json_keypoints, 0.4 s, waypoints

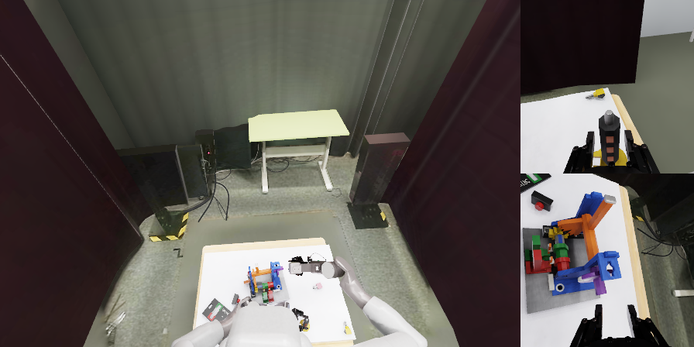R 443 -156 208, 40 60 -69, 90 -9 44, 30. L 210 -194 113, -24 -94 -26, -97 24 0, 38. Camera -55 -9 1386, 71 -2 -71, -6 -100 -3
{"right": {"points": [395.3, -228.6, 291.3, 420.6, -154.0, 197.4, 465.7, -158.7, 219.4]}, "left": {"points": [238.0, -81.7, 144.0, 181.5, -187.0, 112.9, 238.1, -201.1, 112.6]}}

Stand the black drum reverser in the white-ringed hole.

{"right": {"points": [395.3, -228.8, 291.5, 420.1, -154.1, 197.3, 466.1, -158.9, 219.6]}, "left": {"points": [237.7, -83.3, 143.9, 199.8, -193.3, 112.9, 219.2, -198.2, 112.8]}}
